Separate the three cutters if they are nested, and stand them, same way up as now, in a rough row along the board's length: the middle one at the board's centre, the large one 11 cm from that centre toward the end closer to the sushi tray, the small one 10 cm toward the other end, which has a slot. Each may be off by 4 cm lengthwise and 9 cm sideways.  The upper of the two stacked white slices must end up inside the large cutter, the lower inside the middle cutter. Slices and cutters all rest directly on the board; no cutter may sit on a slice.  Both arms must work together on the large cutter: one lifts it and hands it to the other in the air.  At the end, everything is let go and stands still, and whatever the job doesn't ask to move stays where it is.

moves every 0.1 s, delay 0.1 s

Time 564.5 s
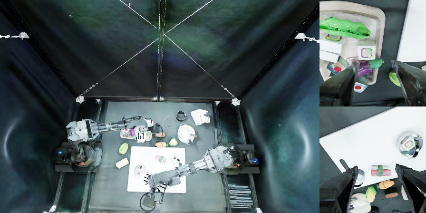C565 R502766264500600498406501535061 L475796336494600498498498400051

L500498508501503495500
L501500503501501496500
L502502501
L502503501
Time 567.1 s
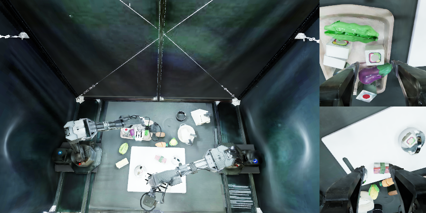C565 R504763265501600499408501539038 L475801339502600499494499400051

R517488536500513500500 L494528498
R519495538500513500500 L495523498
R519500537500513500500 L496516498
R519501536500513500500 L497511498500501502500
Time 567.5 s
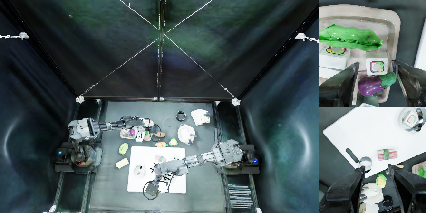C565 R511758278499600499416500554037 L475808339501600499494499400051

R519504535500513499500 L497508498
R519506537500513499500 L496508497
R519507537500513499500 L495508496499500502474
R518508536500513499500 L496508496499500502474
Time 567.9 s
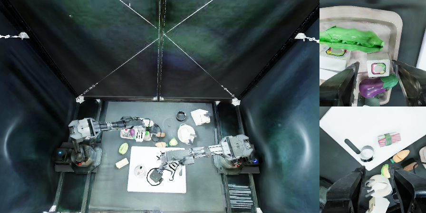C565 R517758289498600499423500564037 L475808340502600500494500400046

R517508536500513499500 L496507497499500502486
R517509537500513499500 L496507497499500502491
R517510537500513499500 L496506497499500502491
R517511537500513499500 L496506497499500502491
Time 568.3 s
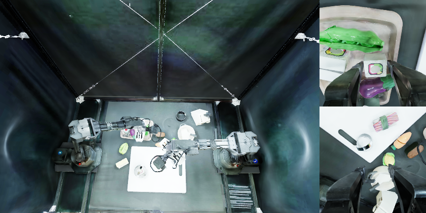C565 R523759301498600499434499575037 L475808340502600500494500400036

R516511537500513499500 L498496498
R516512537499513498500 L501486499
R515512537499513498500 L504475495
R515513537499513498500 L510465491
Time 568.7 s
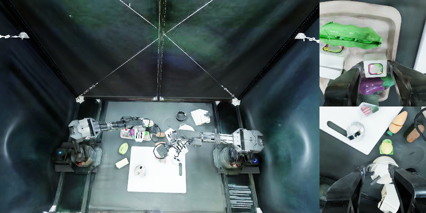C565 R529761314497600499446499584037 L473807339498600499494499400036

R514514537500513498500 L517464481
R514514537500513498500 L521468472
R514514538500513498500 L524475466
R514515538500513499500 L524478464500500497490
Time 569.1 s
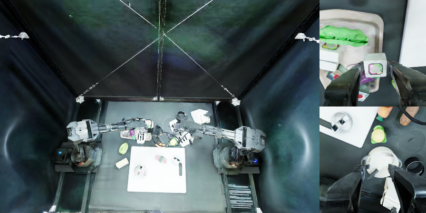C565 R534764327497600500459499591037 L477799333497600499494499400036

R514516539499514499500 L525481464501500497490
R513516538499513498500 L523485464
R513516538499513498500 L523490463
R512519537499513498500 L523493463500500499490
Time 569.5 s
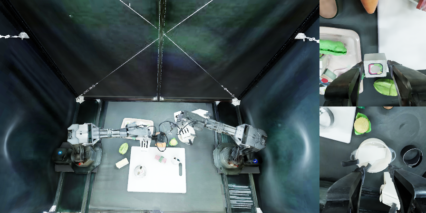C565 R539766340496600500473499596037 L484794320499600499495499400036

R512521537498513497500 L523495463
R512522538498513497500 L523496463
R511523538498513497500 L522496462
R509522539499513498500 L522496461500500498490
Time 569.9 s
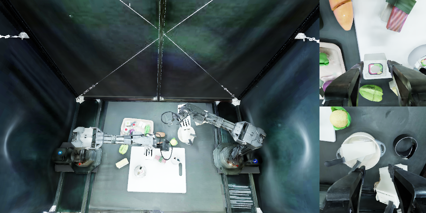C565 R544770352497600501487499599037 L491794308498600500495500400036

R508521539499513499500 L522497461
R507519540499513499500 L522497462
R507520540499513499500 L521498462
R507520540499514499500 L521498461500500499490
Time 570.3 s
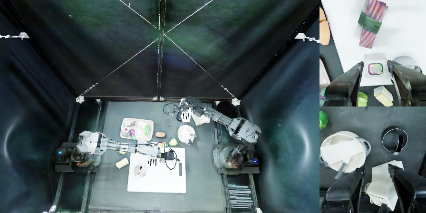C565 R548776365498600500502500600037 L497795295498600500496500400036

R506522539499513499500 L521498461
R505522537499512500500 L520498463
R503518527499509500500 L514497473
R502516515500505500500 L512499478499499498490
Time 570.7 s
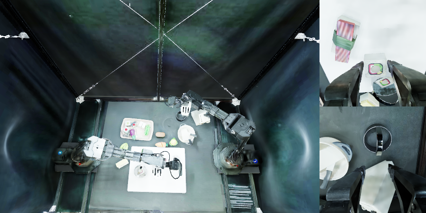C565 R551781376498600500516500599037 L503797283498600501496501400036

R500516507 L511501482
R500517503 L511502483
R502520501498501498500 L510500483
R503518500498501498500 L509498487
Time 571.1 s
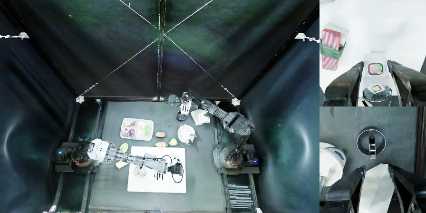C565 R550783379496600502519499598037 L505800278497600500497500400036

R503514500498501498500 L506498491
R502512500498501498500 L504499495
R502511501498501498500 L504501497
R502511501498501498500 L502503497
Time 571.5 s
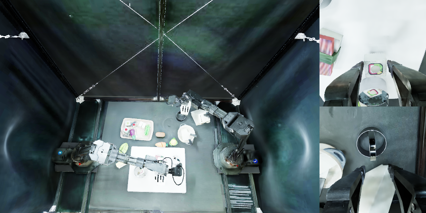C565 R550785379496600502519499598037 L507801276498600500497500400036

R502510501 L500505497
R502507501 L500503497
R502504500 L500500497
R501502501 L500498497
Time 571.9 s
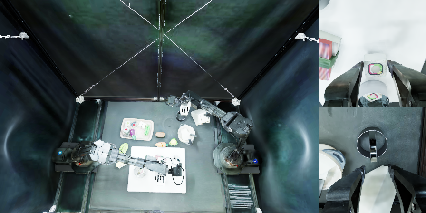C565 R551787379498600500519500598037 L507803276499600500497500400036

L500497497
L501496497
L501496497
L501496498
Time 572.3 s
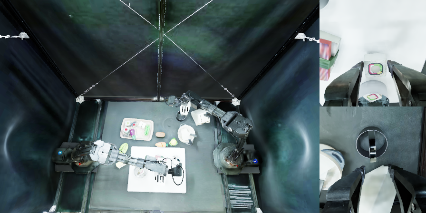C565 R551787379498600500520500598037 L507804276499600500497500400036

L501496499
L501496500
L501496500
L501496500
L501496499
L501497500
L501497500
L501497500
L501497500
L501498500
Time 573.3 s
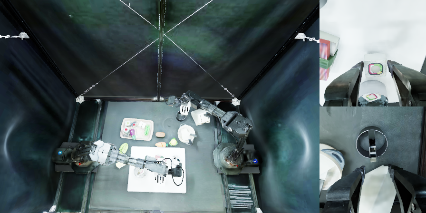C565 R551787379498600500520500598037 L507803276499600500497500400036

hold
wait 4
R489502499501498501495 L505506499
R477504499502497502495 L509513498500500499490
R484518494500497500500 L503520499
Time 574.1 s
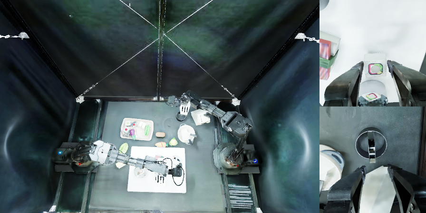C565 R549788380497600501519500598033 L508802275501600500497500400036

R495529489498498498500 L495528501501500503490
R502527491498499498500 L493521501501500504490
R504523493 L495514501501500503490
R503513496 L496511501501500502517
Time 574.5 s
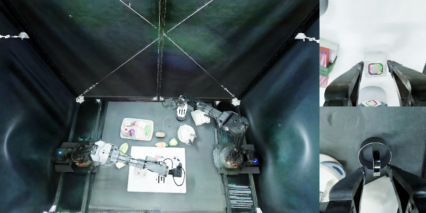C565 R546795378497600501518500598032 L509805275502600500497500400036

R504508499499501499500 L496511500500500502517
R504505498499500499467 L495511500500500503512
R504505498499500499467 L495510500
R504504498499500499482 L495510501
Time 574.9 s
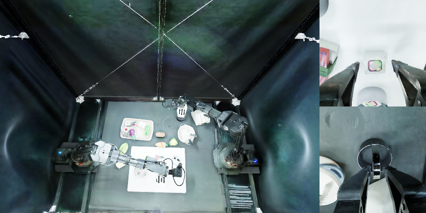C565 R546795378497600501518500598011 L509805275502600500497500400051

R503504497499500499490 L496510501
R503504497499500499490 L496510500
R503504497499500499490 L496508500
R503504498 L500495500
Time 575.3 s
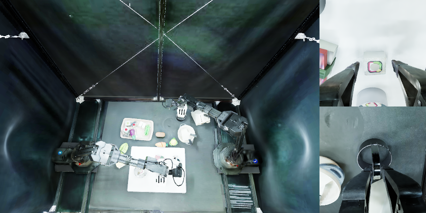C565 R547795378497600501518500598011 L508807275500600500497500400051

R503504498 L503485499
R503504497 L502476490500500499510
R503504498 L499473481500500499510
R501494500 L494473472500500498506
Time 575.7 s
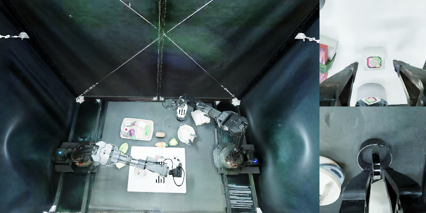C565 R547796378497600501518500598011 L507805274497600501497500400058

R499484501 L491473466499501497500
R494473498 L490472466499501496500
R487463496 L487474468499500497500
R480463489 L483475469
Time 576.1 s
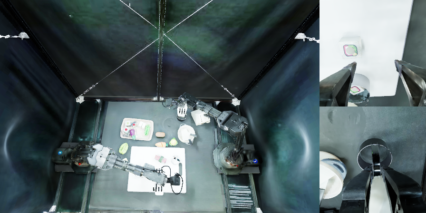C565 R547792378500600498519502598011 L503799264497600501497501400061

R473463483502499502490 L481476471
R468468477503499502490 L480475472
R467473474502498502490 L479475474
R467476473502498503490 L477475475
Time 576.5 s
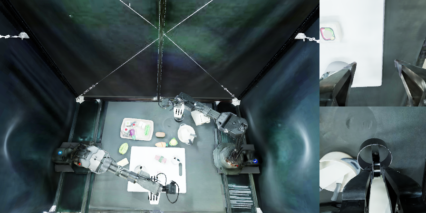C565 R539783370501600498519502598011 L495793252498600501497501400061

R468480473502499503490 L476475476
R468483471502499503490 L474474478
R469486469 L474475479
R470489468 L473475481
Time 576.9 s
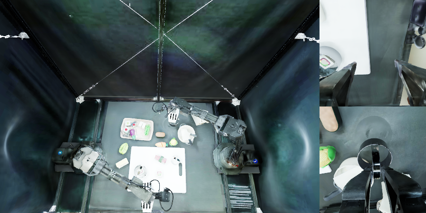C565 R531780362500600499519501598011 L488788245498600501497501400061

R471492468 L472476482
R472494467 L471477483
R473494466 L470479484
R475495465 L480484490
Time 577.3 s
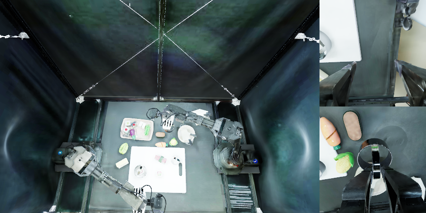C565 R522779351499600500519500598011 L478782239498600501497501400061

R476495464 L491490496
R477496463 L498493500
R478496462 L501494502
R480495461 L501494502
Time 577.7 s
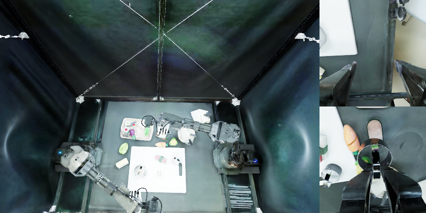C565 R515779338500600500519500598011 L474780236498600501496501400061

R482495460 L501494502
R483495461 L501496502
R485496461 L501497501
R486495460 L501499501
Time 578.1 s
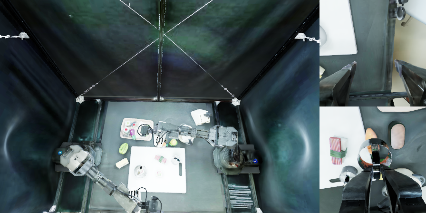C565 R510779324500600500519500598011 L474778236499600501496501400061

R487495459
R489495458
R490494457
R491494457
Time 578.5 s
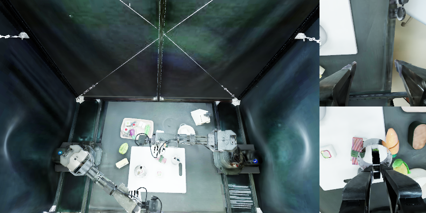C565 R508780310500600500519500598011 L474778237499600501497501400061

R492494458
R493493458
R495494460
R496494471
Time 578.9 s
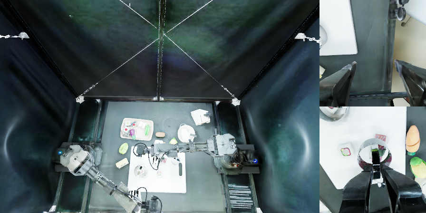C565 R507780296500600500519500598011 L474778237499600501497501400061

R497495476
R497494479
R496495479
R496494480
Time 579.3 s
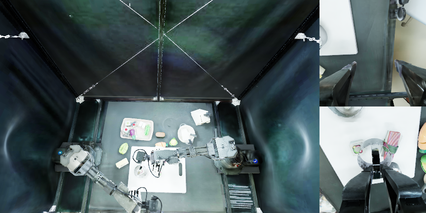C565 R507780289500600500519500598011 L474778237499600501497501400061

R497494484
R497497490
R497500494
R497503497
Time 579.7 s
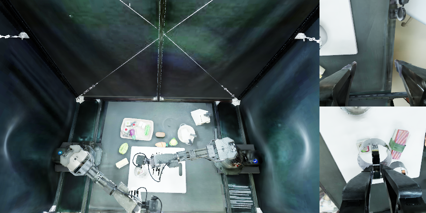C565 R507780286499600500519500598011 L474778237499600501497501400061

R498505496
R499507497
R500505497
R500502497
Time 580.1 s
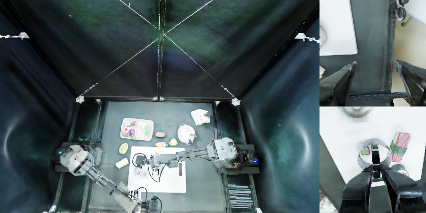C565 R506782286498600500519500598011 L474778237499600501497501400061

R500500497
R500499497
R500499497
R500499497
R500499497
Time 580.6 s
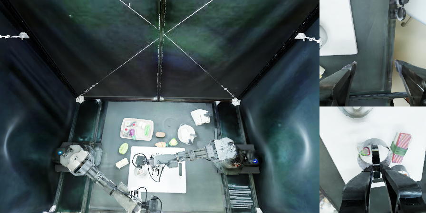C565 R506783286498600500519500598011 L474778237499600501497501400061

R501499498
hold
hold
R499497500
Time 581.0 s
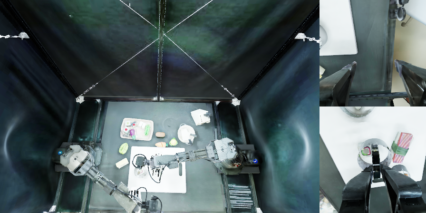C565 R506783285498600500518500598011 L474778237499600501497501400061

R499498500
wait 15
R503503491
R507507483500500499490
R508518482
R508528486
R506531495
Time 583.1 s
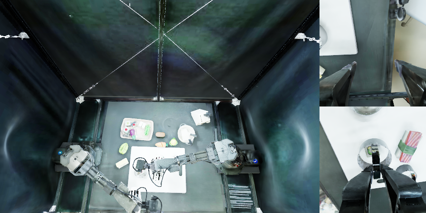C565 R507786280497600500518500598011 L474778237499600501497501400061

R505531500501500497490
R506528502501500496490
R506524502501500496490
R504516502500500498490
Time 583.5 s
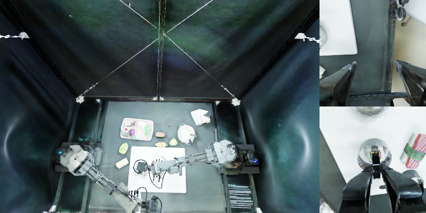C565 R507792279497600500518500598011 L474778237499600501497501400061

R503509503
R504507503500501498526
R505507503500501498526
R504507503500500498520
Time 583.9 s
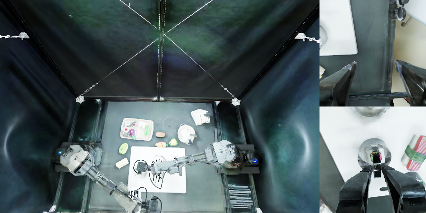C565 R506792279496600500518501598032 L474778237499600501497501400061

R505507503
R505507503
R505507503
R503506503
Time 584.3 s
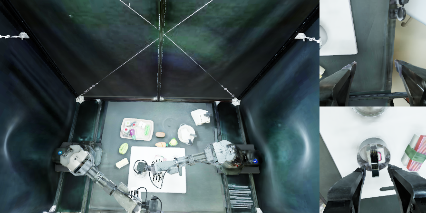C565 R507793279497600500518500598035 L474778237499600501497501400061

R499495502
R497487501
R498480508500500500527
R500477516500500501527
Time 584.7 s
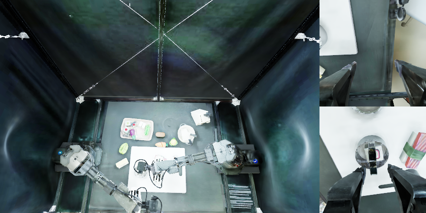C565 R508791280500600500518500598046 L474778237499600501497501400061

R503477525500501502515
R505477531
R508482534
R511485533
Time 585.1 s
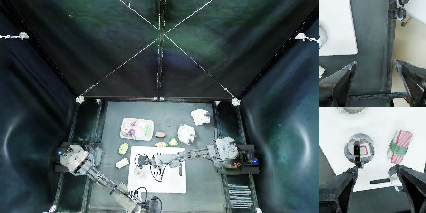C565 R509786288499600500518500598061 L474778237499600501497501400061

R511484532
R511483531
R508487520
R507488518
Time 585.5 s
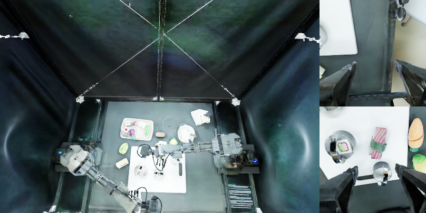C565 R512781301498600500519500598061 L474778237499600501497501400061

R507489517
R507488517
R505491513
R504493510
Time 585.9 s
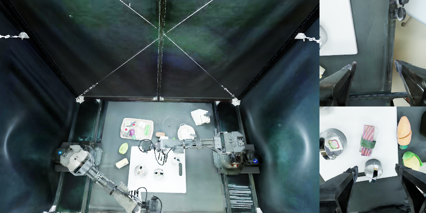C565 R514779306498600500519500598061 L474778237499600501497501400061

R504493509
R505493510
R504494510
R503494508
